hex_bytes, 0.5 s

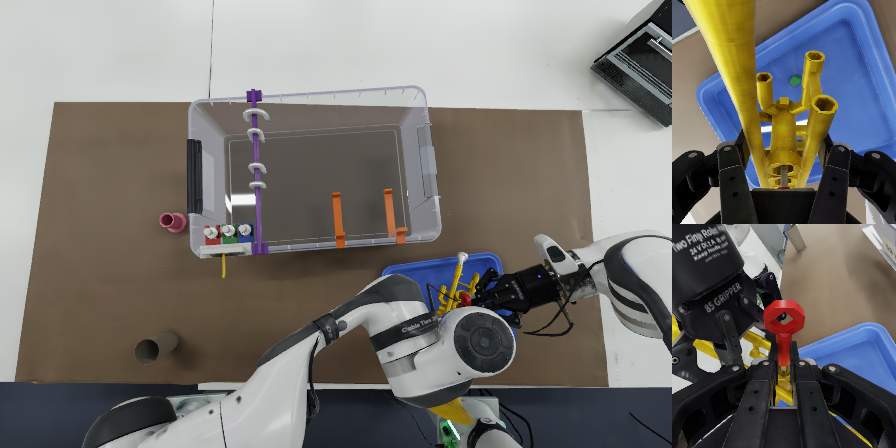R 283 677 -89, -84 41 -36, -8 57 82, 12. L 265 719 -145, 25 96 -16, -90 29 33, 57. Camera 891, 1 99 13, 100 -1 0

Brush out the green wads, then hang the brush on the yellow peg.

A458026A68007F17EFFFA7FB7FA7F9800800800D1C
